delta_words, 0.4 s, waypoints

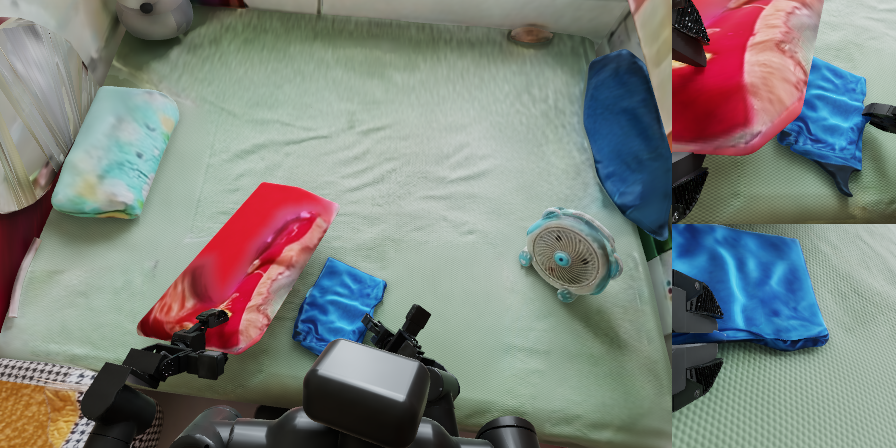R 132 1309 320, -23 78 58, 78 50 -37, 10. L -245 1128 241, 44 79 42, -1 47 -88, 70. Camera 1344, 2 90 44, 100 -2 0

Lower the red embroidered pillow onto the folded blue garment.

R left 109 down 3 away 37 tipaway 5 cw 1 tipleft 10 close 10 L right 0 close 36
